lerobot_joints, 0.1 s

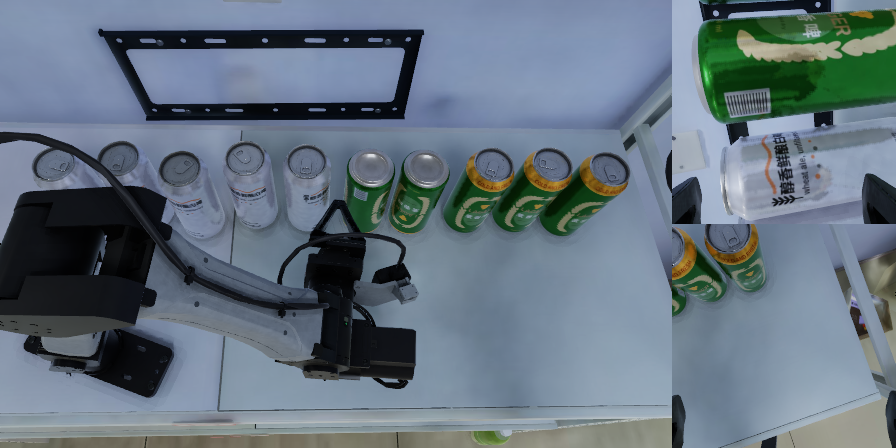R joints -12 77 97 -83 -7 -12, 278 -349 309, 47 2 -88, 4 -100 -1, 98. L joints -75 109 60 -37 -81 6, 244 48 129, 96 25 -15, -16 0 -99, 78. Camera -22 -20 713, 42 11 -90, 33 -94 4
{"right_j1.pos": -12.1, "right_j2.pos": 77.2, "right_j3.pos": 97.2, "right_j4.pos": -83.1, "right_j5.pos": -6.7, "right_j6.pos": -12.4, "right_grip.pos": 100, "left_j1.pos": -74.8, "left_j2.pos": 109.2, "left_j3.pos": 59.6, "left_j4.pos": -37.1, "left_j5.pos": -81.3, "left_j6.pos": 5.8, "left_grip.pos": 80}

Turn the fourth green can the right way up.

{"right_j1.pos": -12.1, "right_j2.pos": 77.2, "right_j3.pos": 97.2, "right_j4.pos": -83.1, "right_j5.pos": -6.7, "right_j6.pos": -12.4, "right_grip.pos": 100, "left_j1.pos": -75.8, "left_j2.pos": 110.1, "left_j3.pos": 62.8, "left_j4.pos": -36.7, "left_j5.pos": -81.0, "left_j6.pos": -26.8, "left_grip.pos": 81}
